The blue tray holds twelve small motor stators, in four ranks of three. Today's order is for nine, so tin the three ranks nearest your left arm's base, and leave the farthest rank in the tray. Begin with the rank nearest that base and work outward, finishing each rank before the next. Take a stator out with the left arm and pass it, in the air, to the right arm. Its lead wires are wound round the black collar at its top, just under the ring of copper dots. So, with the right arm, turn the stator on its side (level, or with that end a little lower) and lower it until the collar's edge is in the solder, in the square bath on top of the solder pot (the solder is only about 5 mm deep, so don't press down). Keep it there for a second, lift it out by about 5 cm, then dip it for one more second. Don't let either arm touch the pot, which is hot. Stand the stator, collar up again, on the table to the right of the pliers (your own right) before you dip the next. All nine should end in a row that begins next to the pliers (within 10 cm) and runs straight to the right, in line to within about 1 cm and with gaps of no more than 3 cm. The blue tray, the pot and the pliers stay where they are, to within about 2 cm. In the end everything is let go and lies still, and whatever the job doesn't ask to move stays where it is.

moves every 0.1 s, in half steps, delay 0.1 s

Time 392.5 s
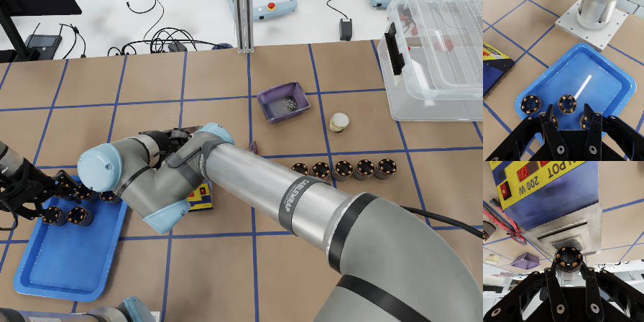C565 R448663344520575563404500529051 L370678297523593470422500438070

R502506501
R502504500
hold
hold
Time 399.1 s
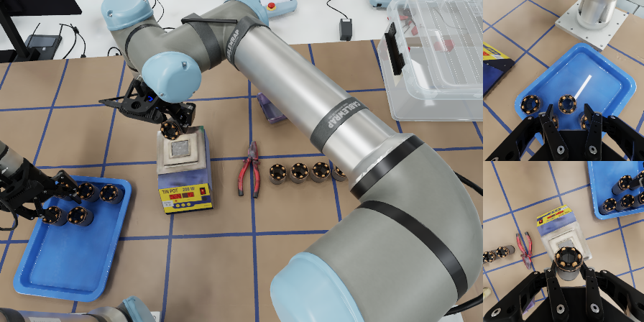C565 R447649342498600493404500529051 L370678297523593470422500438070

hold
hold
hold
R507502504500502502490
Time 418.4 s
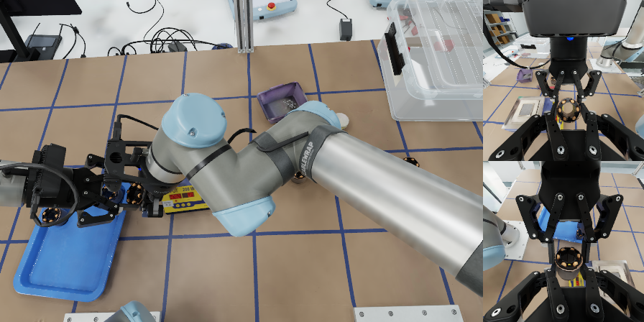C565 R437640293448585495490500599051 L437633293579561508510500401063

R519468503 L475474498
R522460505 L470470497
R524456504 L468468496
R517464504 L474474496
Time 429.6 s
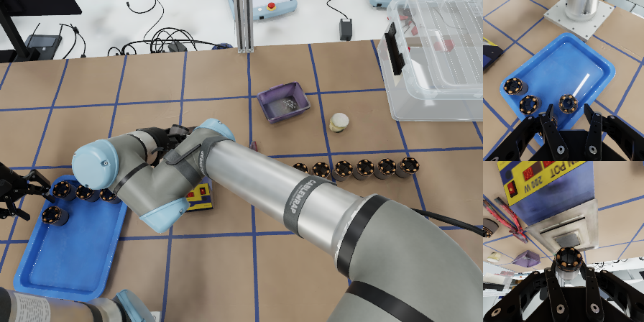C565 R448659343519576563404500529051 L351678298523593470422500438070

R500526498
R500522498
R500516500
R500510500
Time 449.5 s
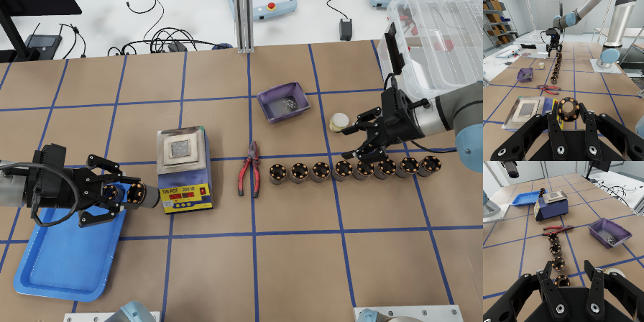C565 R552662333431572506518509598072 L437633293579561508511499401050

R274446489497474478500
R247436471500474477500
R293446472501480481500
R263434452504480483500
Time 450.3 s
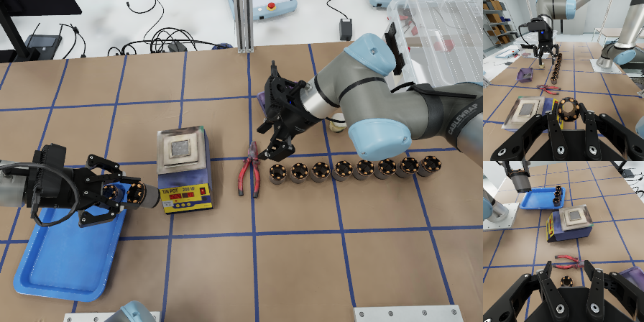C565 R497648326444582494501508600072 L437633293579561508511499401050

R315436412508488492500
R304430394509488494500
R310428383508488498500
R309424373508488498500
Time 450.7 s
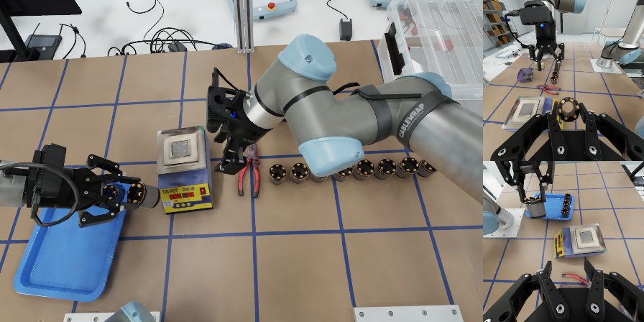C565 R470639313447585494495504600072 L437633293579561508511499401050

R323426369508490500500
R351436383506492500500
R390452408506494500500
R429468438
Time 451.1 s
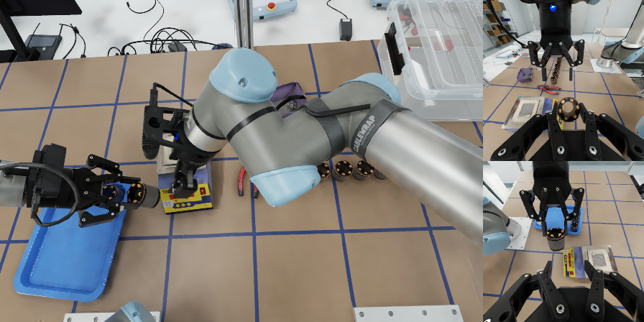C565 R452631300448585494491502600072 L437633293579561508511499401050

R460482463
R478490479
R489494488
R494498493
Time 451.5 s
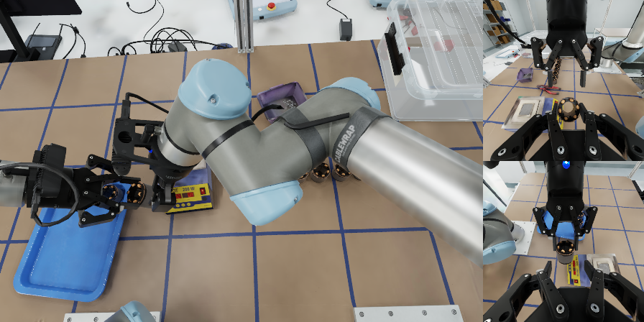C565 R445628295448585494490500599072 L437633293579561508511499401050

R497498497
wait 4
R496510499
R489518499
R483528498
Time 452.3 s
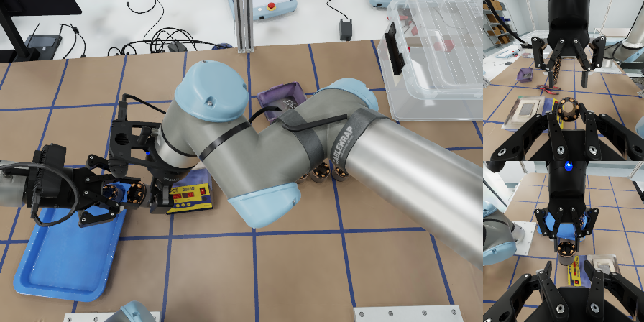C565 R445628294448585495489500599072 L437633293579561508511499401050

R479538497
R476544496
R476546494
R476546494
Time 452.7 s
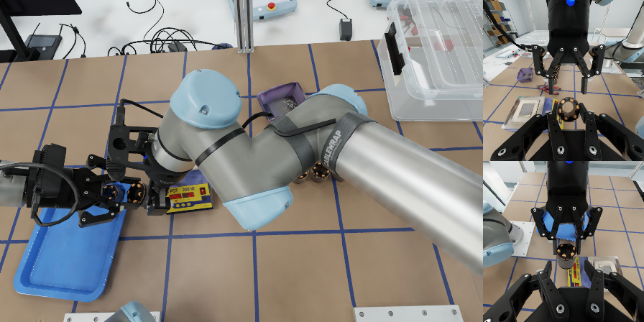C565 R442632294448585495489500599072 L437633293579561508511499401050

R476544494
R480540495
R483534496
R484532496
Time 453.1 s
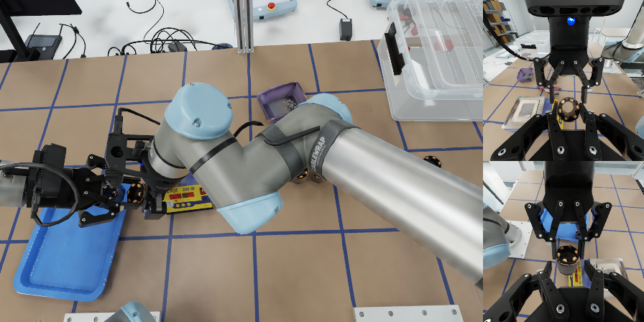C565 R439637293448585495489500599072 L437633293579561508511499401050

R489526497
R491522498
R493518498
R496514499
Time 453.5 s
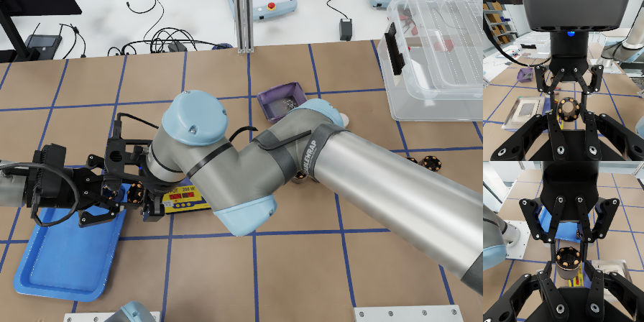C565 R437639293448585495489500599072 L437633293579561508511499401050

R498510499498500500460
R500508498498500500460
R500506498498500500460
R500504498
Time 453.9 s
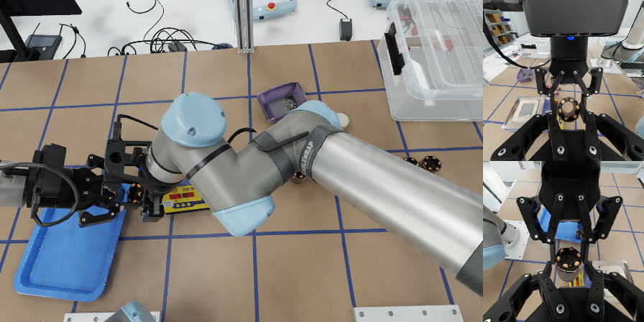C565 R437640293447585495489500599067 L437633293579561508511499401050

R500504500500500500460
R500502500500500500460
R502502500500500500460 L500500500502500500520
R502502500500500500460 L500500500502500500520
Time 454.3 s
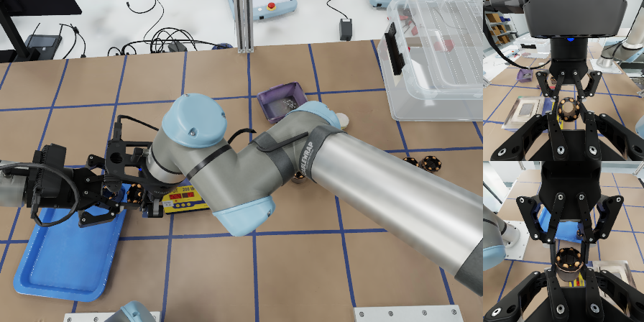C565 R437641293447585494489500599050 L437633293578561508511499401050

R506496500 L494492500502500500520
R511488501 L487486499500500500520
R515476502 L479478497500500500515
R519466503 L472472497
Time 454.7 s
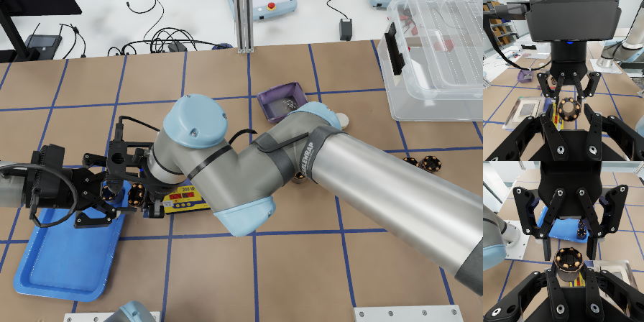C565 R438641293447585494489501599050 L437632293579561509511500401070

R521458503 L470468497
R524454504 L468466496
R517462504 L475474498
R511470503 L483482498
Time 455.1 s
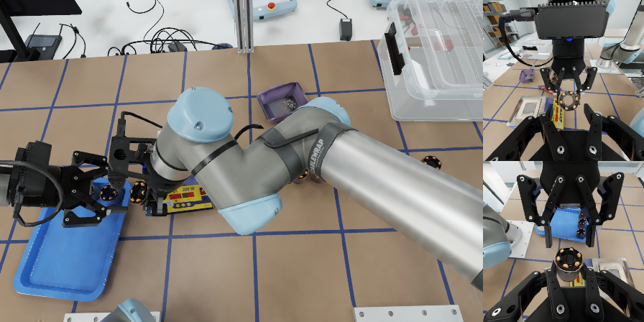C565 R440638293448585494489501599050 L434629293579561509511500401070

R507478502 L489490499
R503484503 L494496500
R501488504 L496500499
R500490502
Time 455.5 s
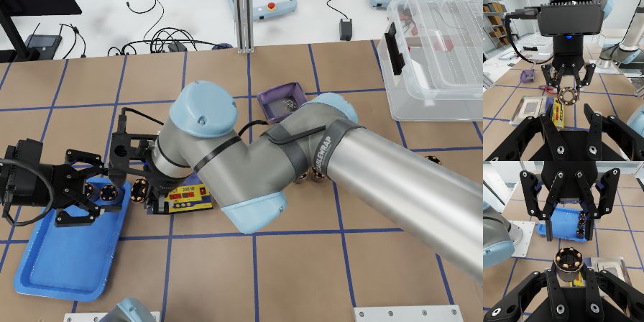C565 R441635293447585494489501599050 L432627293579561509511500401070

R500494502
hold
hold
hold
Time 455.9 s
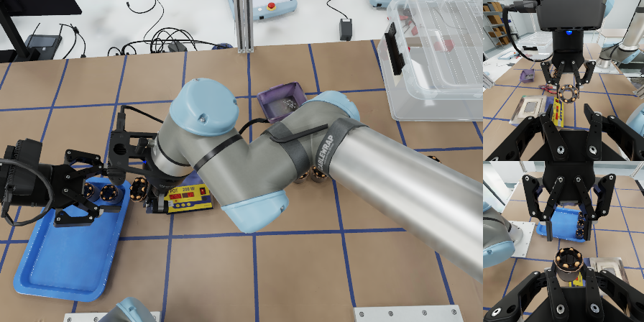C565 R441634293447585494489500599050 L432627293579561509511500401070

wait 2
L486502501501504504500
L447514509503512514500
L387530518506524525500
L319548525510538539500
L257562526510550549500
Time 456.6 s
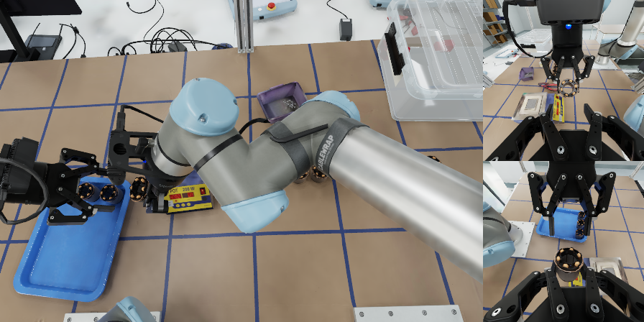C565 R441634294447585495489500599050 L426629294576565506506502400070

L293552521508542541500
L265558518504546542500
L256558512502548541500
L256558506500546539500
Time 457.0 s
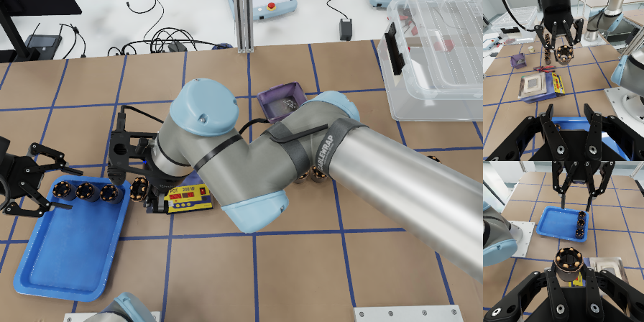C565 R441634293447585494489500599050 L400636297563578495487505401070

L290548503498540532500
L352534500498528523500
L409520500497516513500
L452510500500508506500
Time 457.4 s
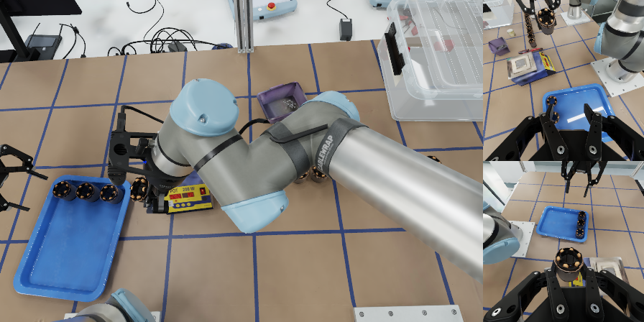C565 R441634293447585494489500599050 L373642297549586485469501405070

L477506500
L490502500
L496502499
L498500500
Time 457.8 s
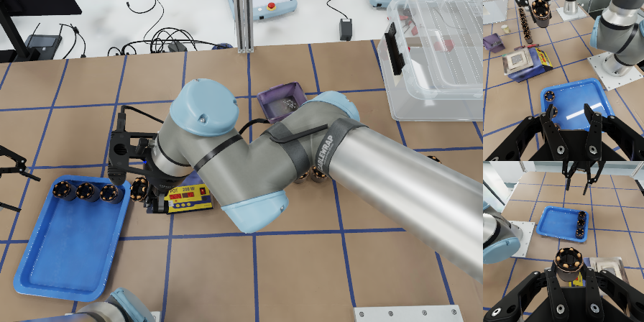C565 R441634293447585494489500599050 L370642297548586484468500405070

hold
R499502504501498498490
R500512515509494494490
R502526534521486486490
R506540556536476479490
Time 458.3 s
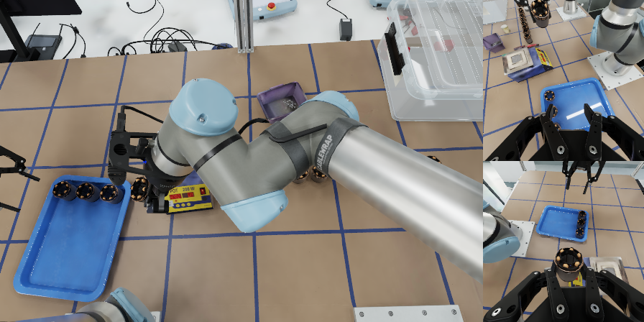C565 R441635294448585495489499599050 L370642297548586484468500405070

R509556578548464467490
R511564600560454458490
R515570618567446448490
R517570632573438438490
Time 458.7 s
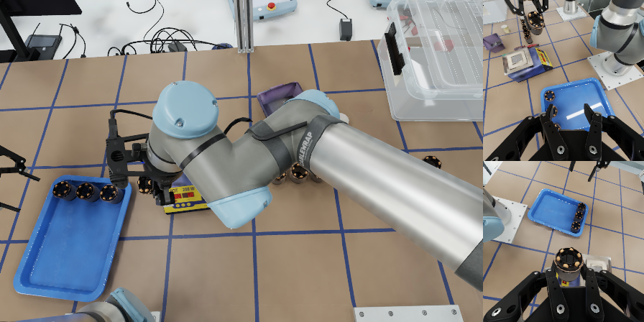C565 R442641302459591504475484595050 L370642297548586484468500405070

R521564641576432432490
R522554645574428424490
R521542643572428418490
R520530637567428413490
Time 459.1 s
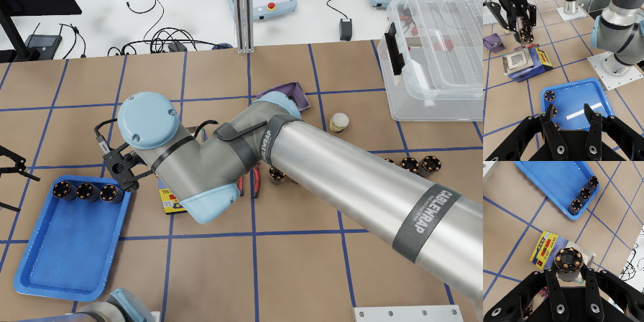C565 R445650318481595525444468577050 L370642297548586484468500405070

R517516626561432413490
R512506613553438415490
R510496597546446418490
R505490579537456427490
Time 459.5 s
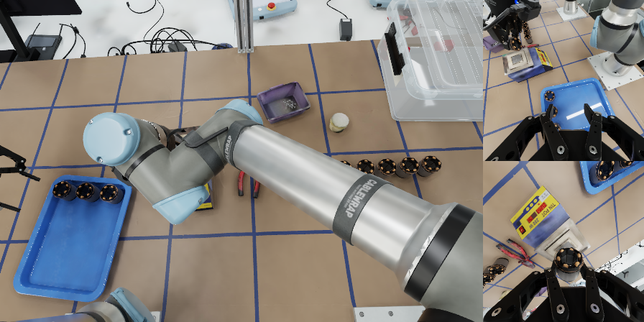C565 R447653336505587550413480545050 L370642297548586484468500405070

R503488563530464439490
R501488543522476455490
R501490527513484470490
R500492516508492483490
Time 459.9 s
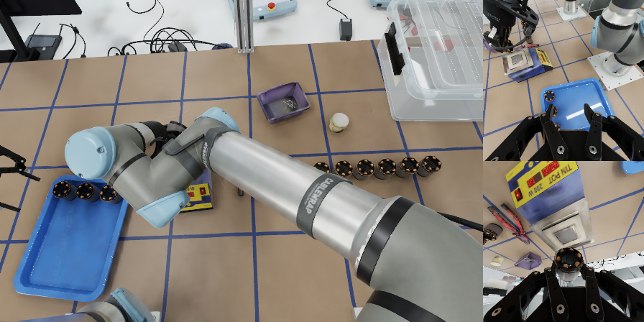C565 R448652342517578560405496532050 L370642297548586484468500405070

R498496509504496491490
R499498504
hold
hold
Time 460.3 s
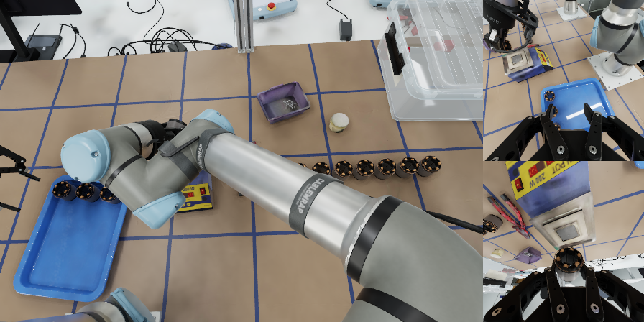C565 R448651343519576562404500529050 L370642297548586484468500405070

hold
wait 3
R500508500
R500516500
R500526500
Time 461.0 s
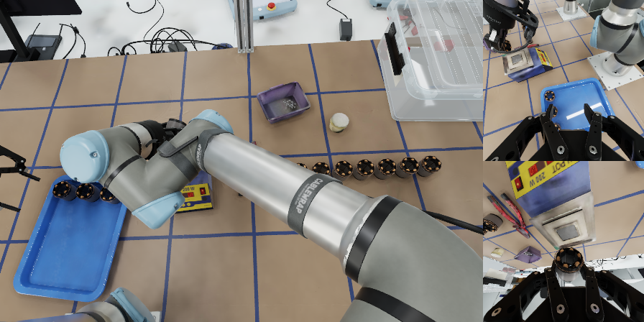C565 R448652344520576562404501529050 L370642297548586484468500405070

R500536500
R502544500
R502548500
R502552500
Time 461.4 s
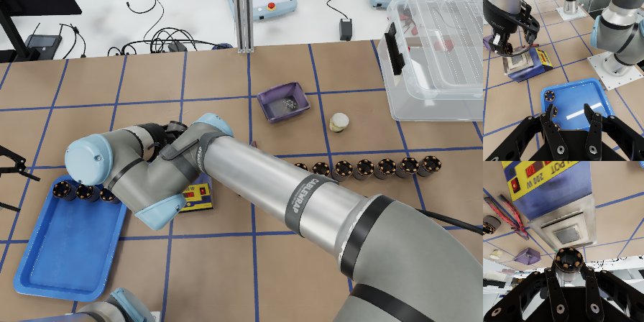C565 R448656344520576563404500529050 L370642297548586484468500405070

R502544500
R502538500
R502532500
R502526500
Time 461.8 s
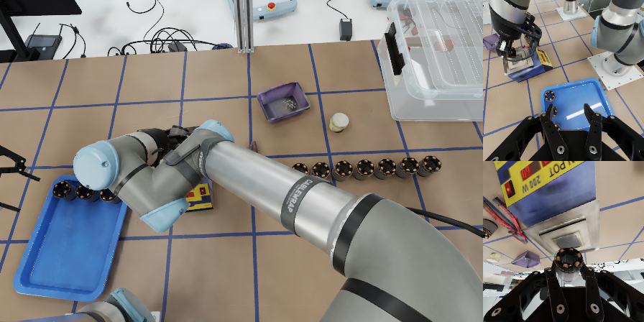C565 R448661344520576563404500529050 L370642297548586484468500405070

R502522500
R502518500
R502514500
R502510500
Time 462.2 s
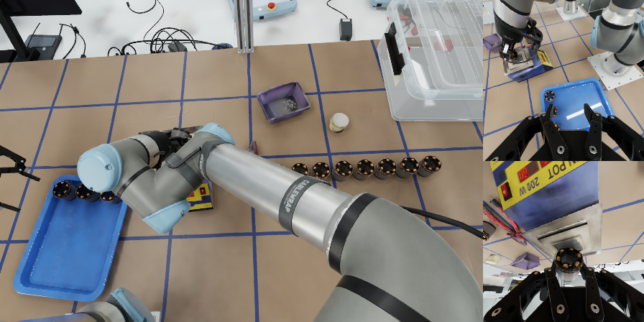C565 R448663343520576563404501529050 L370642297548586484468500405070

R502506500
R502504500
hold
hold
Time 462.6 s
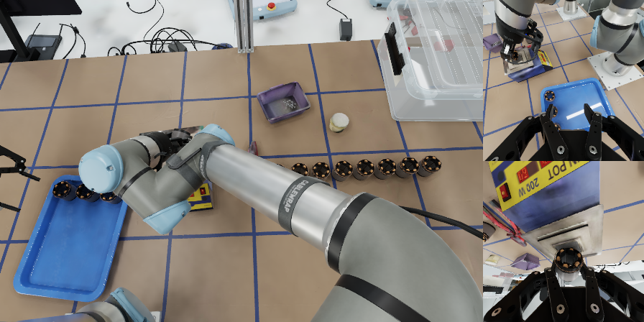C565 R448664343520576562404501529050 L370642297548586484468500405070

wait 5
R498494500
R498490500
R498478500
R498466500
R498454500
R498448500
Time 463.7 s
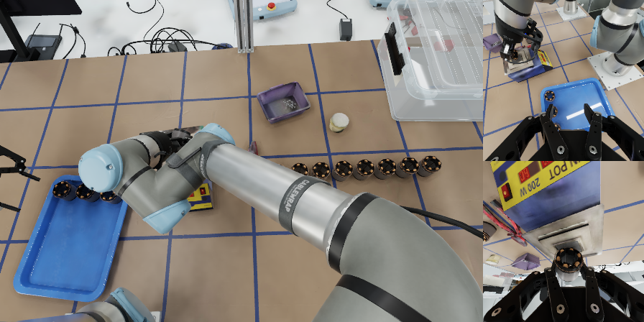C565 R448662343520576562404501529050 L370642297548586484468500405070

R498444500
R500444500
R500444500
R500454500
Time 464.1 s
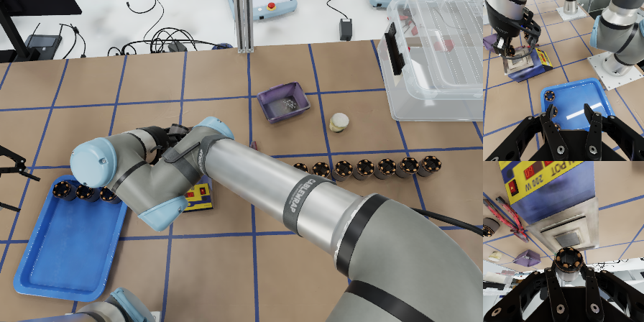C565 R448656343520576562404501529050 L370642297548586484468500405070

R498462500
R498468500
R498484500
R498498500
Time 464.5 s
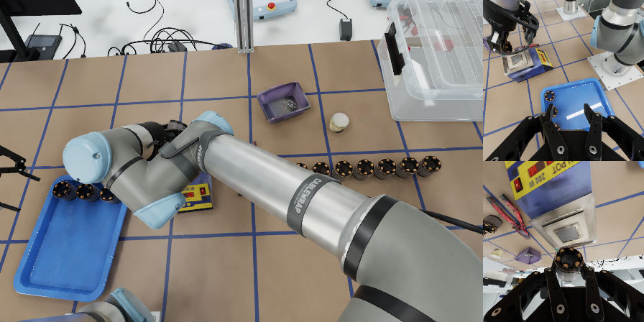C565 R448653344520576562404501529050 L370642297548586484468500405070

R498514500
R498528500
R500540500
R500548498
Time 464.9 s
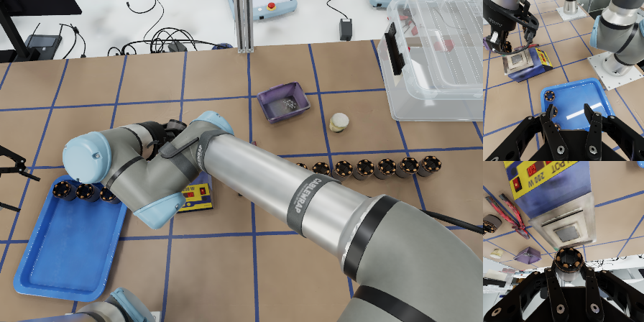C565 R448653344520576562404500529050 L370642297548586484468500405070

R500550498
R500546498
R500540500
R500536500
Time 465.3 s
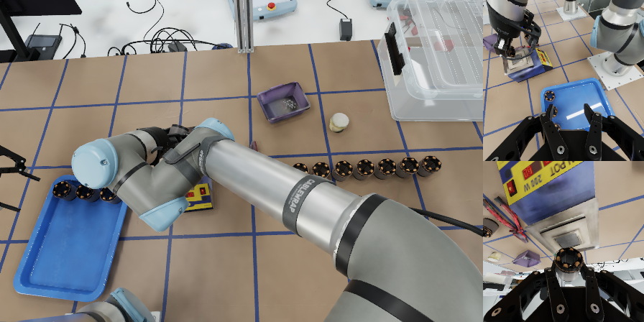C565 R448660344520576562404500529050 L370642297548586484468500405070

R500528500
R500522500
R500516500
R500512500
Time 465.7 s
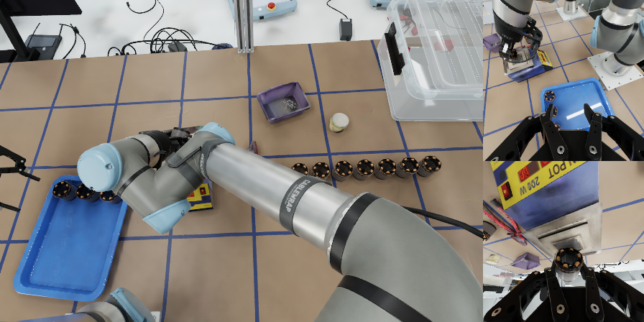C565 R448663344520576562404500529050 L370642297548586484468500405070

R500508500
R500506500
hold
hold
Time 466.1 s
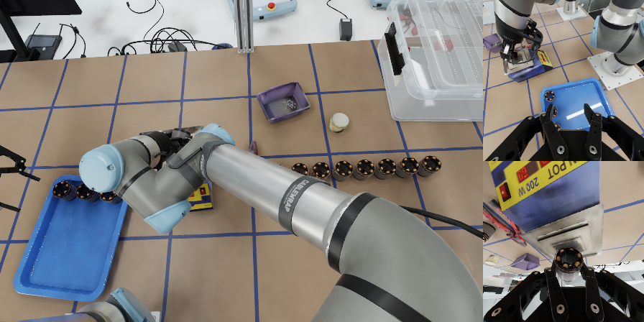C565 R448664344520576562404500529050 L370642297548586484468500405070

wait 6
R500494500
R500490500
R500480500
R500470500
R498462499487500505490
R498460499472500511490
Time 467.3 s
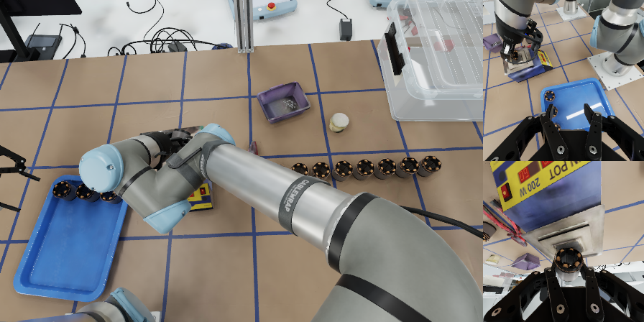C565 R448662343520576562404501529050 L370642297548586484468500405070

R497460497458500515490
R499462496449500517490
R499462496443500518490
R499462494441500519490
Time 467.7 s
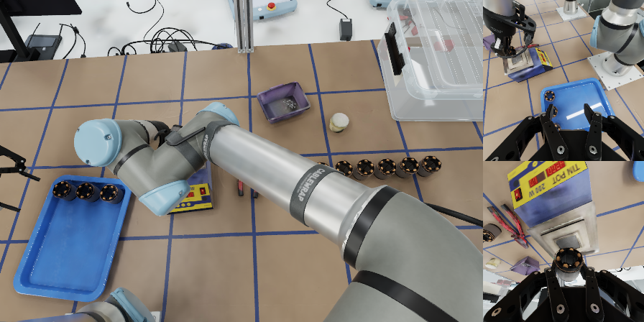C565 R448659343516585550404501529050 L370642297548586484468500405070

R499460494441500519490
R499460494441500519490
R499460494439500519490
R499464494439500519490
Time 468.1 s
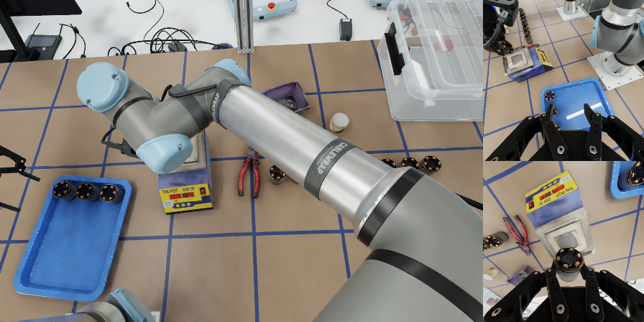C565 R448655343508597524404501529050 L370642297548586484468500405070

R499464494439500519490
R499464494439502519490
R499472494454502516490
R499480496468502510490
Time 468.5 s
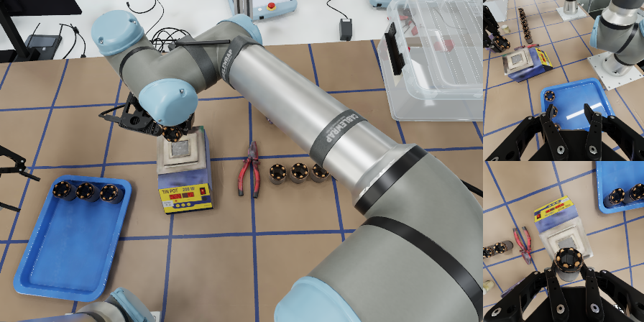C565 R447651342500600499404501529050 L370642297548586484468500405070

R500486498483500506490
R500492498491500504490
R500496500
hold
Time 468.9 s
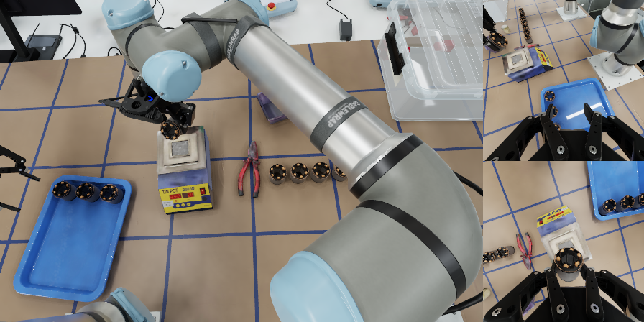C565 R447650342498600492404500529050 L370642297548586484468500405070

hold
hold
R507500504500502500490
R535504516497508503490
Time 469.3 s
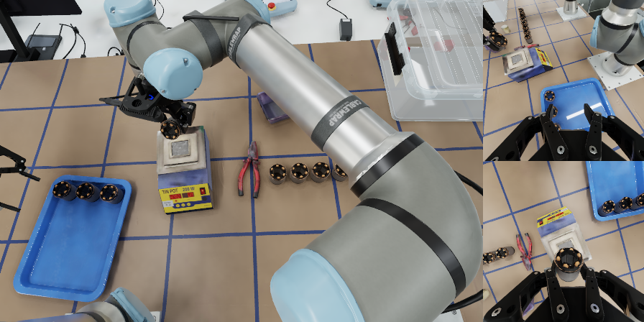C565 R447649342497600491404500529050 L370642297548586484468500405070

R575510535493516506490
R626516551488526511490
R677520565485536516490
R726526569481546521490
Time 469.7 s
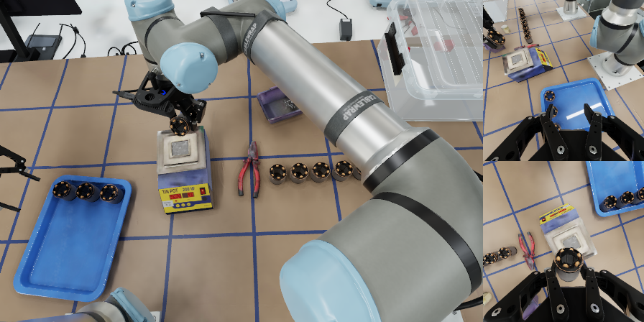C565 R455651345494599488406499535050 L370642297548586484468500405070

R765532563478556528490
R715524545483546523490
R736528529484552527490
R750530511483556531490
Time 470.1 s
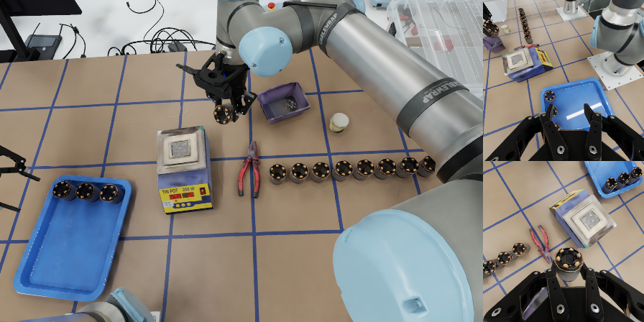C565 R486655354480596482417493555050 L370642297548586484468500405070

R701524503487546524490
R723526485487554530490
R731528467490558533490
R746532444491566539490
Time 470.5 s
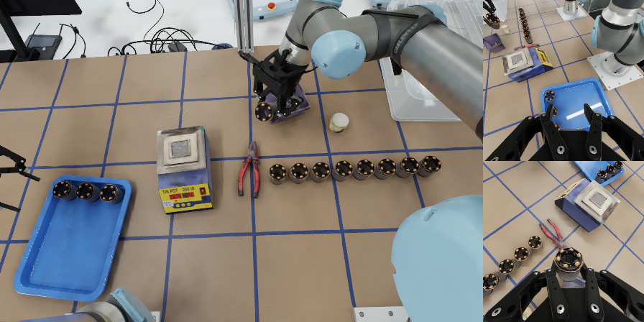C565 R510658355467593482430489570050 L370642297548586484468500405070

R693526449493554531490
R686528435496556532490
R671526424498558533490
R664528415500560533490
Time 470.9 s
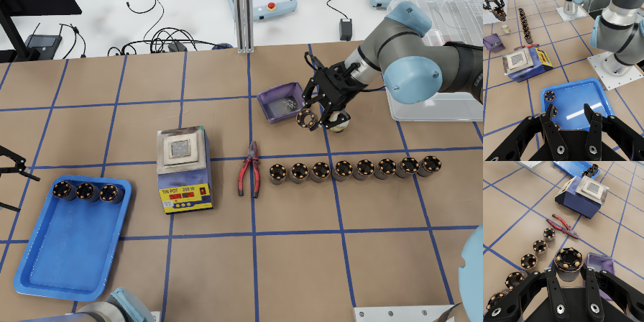C565 R536661349450586489451483586050 L370642297548586484468500405070

R651526411502560532490
R627524413503554530490
R598520424504546526490
R568514442503534520490
